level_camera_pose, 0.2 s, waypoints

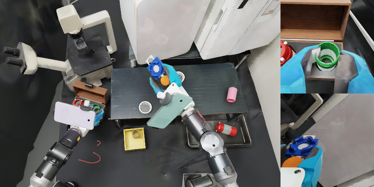R 71 597 339, -43 13 89, 53 -76 37, 63. L -216 830 279, 20 63 75, 97 0 -26, 33. Camera 910, 0 92 40, 100 0 0
R518649335457513589553424537063 L446708320520563575597500474033

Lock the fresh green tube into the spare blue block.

R518649335457513589553424537022 L446708320520563575597500474000
